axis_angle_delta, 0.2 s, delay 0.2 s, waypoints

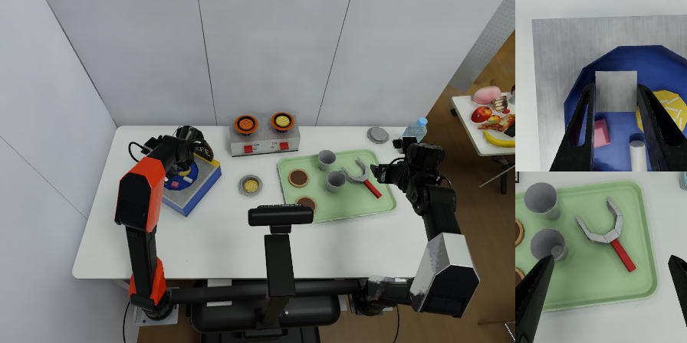R 300 -351 228, 76 -1 -65, -1 -100 0, 86. L 370 314 104, 30 48 -82, 83 -55 -2, 32. Camera -169 40 955, 53 -2 -85, -1 -100 1

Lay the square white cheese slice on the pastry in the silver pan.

right position: 0.0 -0.1 0.0; rotation: -0.75 -0.11 -0.65 0.3; gripper: 8.5
left position: -0.4 -6.5 2.0; rotation: 0.00 0.00 -1.00 23.3; gripper: 2.8
